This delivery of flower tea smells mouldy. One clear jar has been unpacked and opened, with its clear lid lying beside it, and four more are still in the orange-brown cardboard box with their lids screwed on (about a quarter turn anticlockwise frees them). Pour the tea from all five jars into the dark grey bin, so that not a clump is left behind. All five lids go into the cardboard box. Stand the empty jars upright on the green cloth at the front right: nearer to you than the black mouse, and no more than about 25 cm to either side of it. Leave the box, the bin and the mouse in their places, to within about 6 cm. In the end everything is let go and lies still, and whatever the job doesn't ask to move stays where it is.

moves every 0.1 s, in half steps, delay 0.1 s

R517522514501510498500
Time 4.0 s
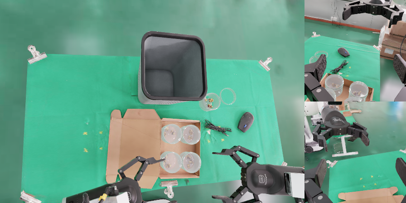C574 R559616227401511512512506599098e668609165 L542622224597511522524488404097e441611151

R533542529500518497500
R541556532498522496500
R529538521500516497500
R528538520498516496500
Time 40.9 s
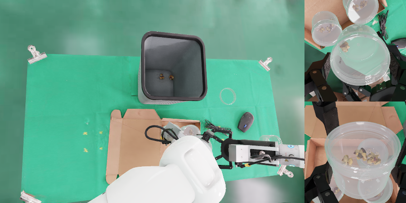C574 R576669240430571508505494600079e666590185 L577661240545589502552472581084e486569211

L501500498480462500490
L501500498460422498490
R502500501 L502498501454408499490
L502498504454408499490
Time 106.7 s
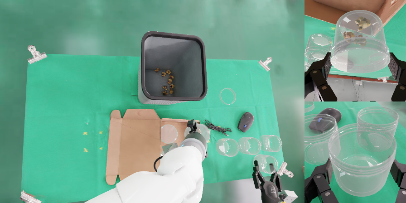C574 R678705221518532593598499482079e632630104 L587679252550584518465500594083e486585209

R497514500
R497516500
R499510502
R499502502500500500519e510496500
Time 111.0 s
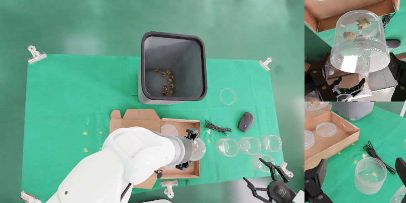C574 R631672222437537569571491570097e673600119 L574665238560580494530484594083e476582206

R451486517501474496500 L496488492502512497490
R438488517500470493500 L495486487505518496490
R448482517503476495500 L494488491504512498490
R448482517502476497500 L497486490503512500490
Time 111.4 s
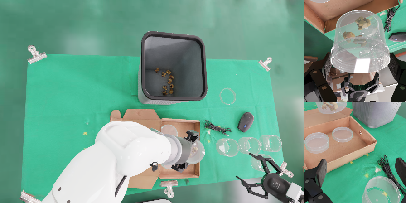C574 R620670225427539556557489582097e676599131 L573663236561579490539481590083e476581207

R438486515499470494500 L494484488504516498490
R449480520503474495500 L497486490502514497490
R449478523505476493500 L502492494501506498490
R437484519502472494500 L505502493
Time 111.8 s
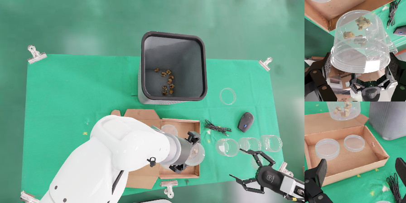C574 R609667228419541542541488590097e676600143 L571660235561579488546478586083e478581207

R443478518505474496500 L503502495
R445478522505474496500 L504498498
R443484518502474497500 L504500498
R443478521504476498500
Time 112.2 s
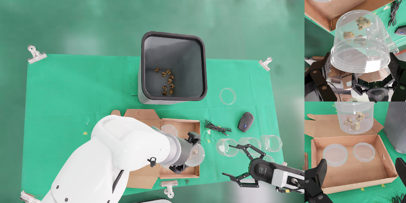C574 R598665230414544527523485596097e674602157 L571661235560579487546479586083e478582207

R465486512501486498500e492488546
R473490507501488498500e495484538
R477494508502488497500
R473488510502488497500
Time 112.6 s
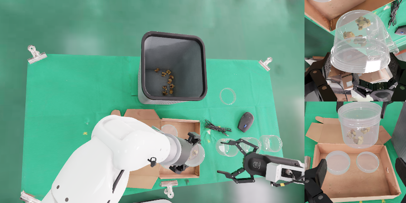C574 R591662232412545518512484598097e671601168 L571661235560579487547479586083e478582207

R475492504501490498500
R482496504500492500500
R483498503500492500500
R483496503501492498500e495484524
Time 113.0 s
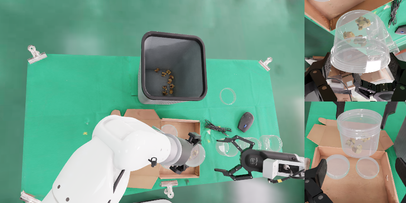C574 R587661234412546513506483598097e668600175 L572661234560579487547478586083e478582207

R483496503501494498500e498482520
R488494506501496498500
R492496504
R494500501
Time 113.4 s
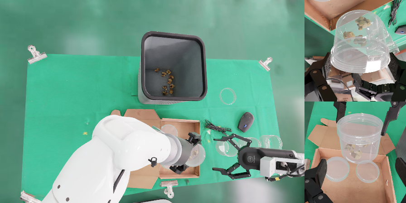C574 R584660235412546510502482598097e667598179 L572661234560579487547478586083e479582207

R500504497
hold
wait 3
R473514500
R445528505
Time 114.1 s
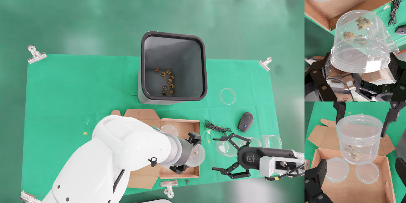C574 R583660235412547510501483598097e667599179 L572661234560579487547478586083e479582207

R438530505
R442528505
R446530503
R456526500
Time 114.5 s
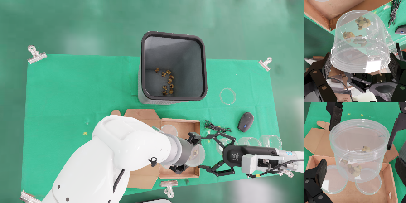C574 R572666236412546510501482598097e665603179 L572661234560579487547478586083e479582207

R464520499e491506509
R482510502500500500465e497498508 L500500500500500500504
R493500503500500500465
R499496504500500500473
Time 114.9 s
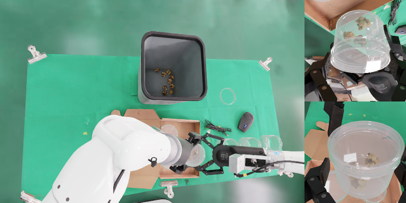C574 R566669236412547509501483599084e663604179 L571661234560579487547479586083e479582207

R500498500499500502484
R498498499499500502484
R498498499500500500484
R501498498496502492490 L497500500504500505509
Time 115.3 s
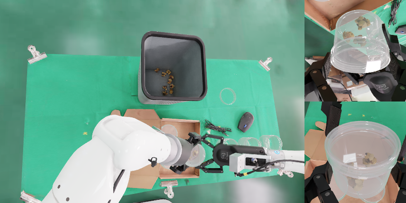C574 R566669236412547509501483599080e663604180 L572661234560579487547479586083e479582207

R505498496490504483490 L497500500506498512500
R507496500491504481490 L500496503508498513500
R507496500492504480490 L500496503510498514500
R508498499492504480490 L502500501510498514500
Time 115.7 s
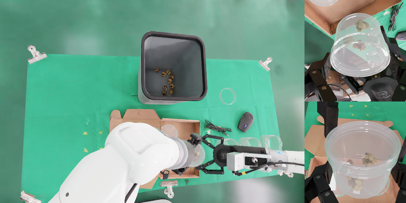C574 R567670236418557508503491600080e666599180 L571661234555583491546480586084e479580208

R508496499492502480490 L502498501511500513500
R508498499492504480490 L502498501511500513500e507458505
R507498497492502480490 L500498500510498514500e511452505
R503496500497500488490 L500494500506500509490
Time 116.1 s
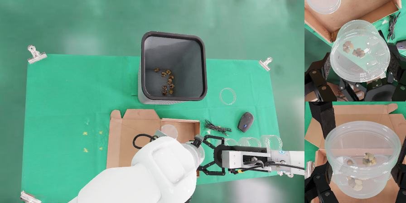C574 R569670235427568506506498600080e667593183 L571661235547588497546479586084e480574209

R499496504 L502496501
hold
L501500496
hold
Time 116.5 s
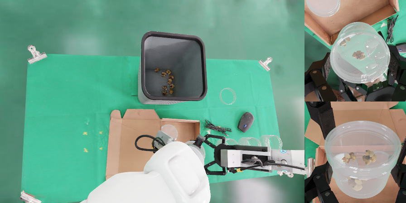C574 R569669235430571505506499600080e666591185 L571661235544590499546478586083e481571209

L501500496480462500490
R500502497 L501500496459422503490
L500498500452406502490
R502500504 L500498503454406502490
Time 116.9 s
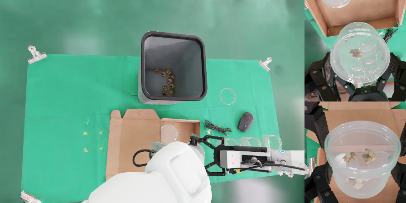C574 R569670234430571504505499600080e666591185 L571661234544590498511497599083e481570209

R502502504 L502498501454408502490
R502504504 L502498501453408501490
R505506503 L502498501453408501490
R505508503 L502496501453408501490
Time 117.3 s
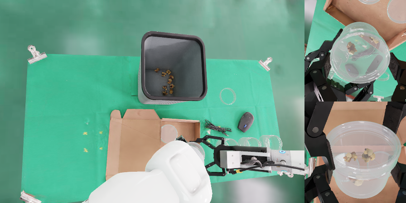C574 R569670234430571504505499600080e666591185 L571661235544590497445530578083e481568209

R504504505 L496486502474448501490
R501500506 L490474503496488499490
R501500506 L483478500
R499500504 L478486499
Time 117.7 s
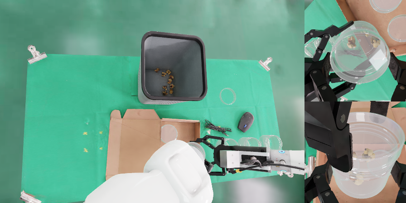C574 R570671234430571505505499600080e666591185 L570659234545589497425540552083e480566209

L473494503
L479494505
L480494503
L482494502
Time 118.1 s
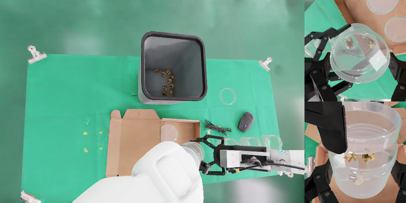C574 R570671235430571505505499600080e666591185 L566657234545589497425540552083e477565208

L482496502
L485496504
L490498503
L495498504
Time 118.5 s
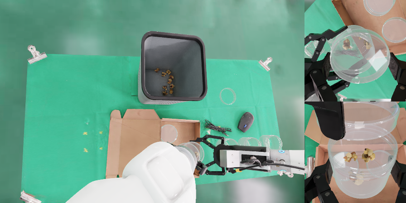C574 R570671235430571505506499600080e666591185 L564657234545589497425540553083e475565207

L495498504
L495498504
L498498503
L498498503
L498500503
hold
hold
L498500503
L498500503
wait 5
R519484501 L500500500513524499490
R535466503499502502490 L500500500526550499490
R547452517498508506490 L498500496526554499490
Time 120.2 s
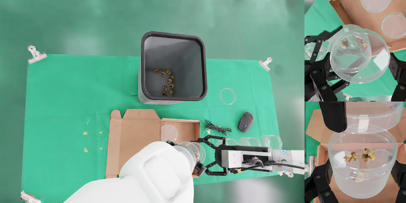C574 R572669234430571505506499600080e667591184 L563656235545589497432536564083e475565207

R550448523499512509490 L498502496522546501490
R546454521499512509490 L500502497519538501490
R536452528496514512490 L506526512515518503490
R529448535494518515490 L509552526513502507490
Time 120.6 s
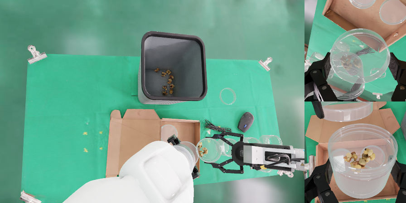C574 R581660239426567509513502599080e670587181 L563657236544590498454524586083e475566207

R524444539496518517490 L510566527510498507490
R506442539497518515490 L511566525509498509490
R494442543495520514490 L512566528510496510490
R484440543497518515490 L514562525511498508490
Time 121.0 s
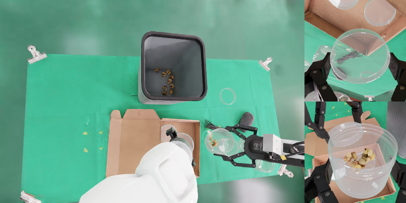C574 R584650246422560517527508596080e671586180 L564669244539592507450515585083e478571208

R481440543497516515490 L514562522511500508490
R479442544497516515490 L510566524511498508490
R476440544498516513490 L514564522510498507490
R471442543497516515490 L511558513505500506490
